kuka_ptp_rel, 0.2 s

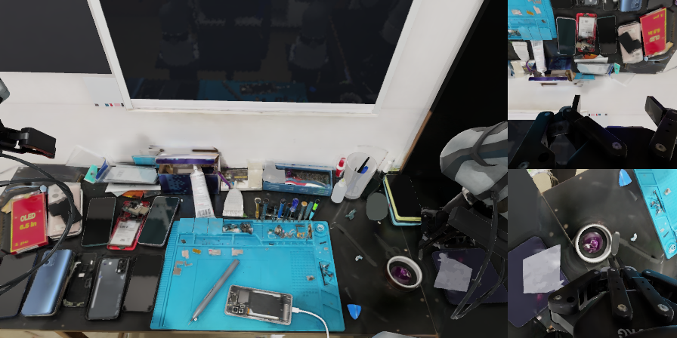R joints -23 -9 -8 -151 16 130 -13, 339 -456 134, -4 30 -95, 49 84 24, 5. L joints 1 -62 7 -159 5 126 6, 357 358 400, 49 2 -87, 0 100 2, 88. Camera -51 -39 827, 66 -1 -75, 1 -100 2

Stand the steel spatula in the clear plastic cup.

R: PTP_REL {A1 0.24, A2 3.02, A3 -0.22, A4 8.60, A5 7.40, A6 -10.57, A7 9.46}
R: GRIP(0.0)
